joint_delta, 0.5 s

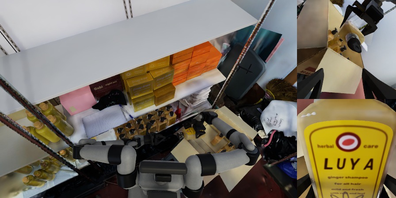R joints -64 70 -74 -105 4 7 -81, 333 -253 293, -36 11 -93, 90 30 -31, 76. L joints -43 66 -89 -126 87 -7 -22, 283 -26 320, 26 -95 -19, -51 -30 81, 53. Camera -130 47 1441, 54 3 -84, 5 -100 0

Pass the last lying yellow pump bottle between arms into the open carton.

R619524539667394335662459 L491524497492499508484501
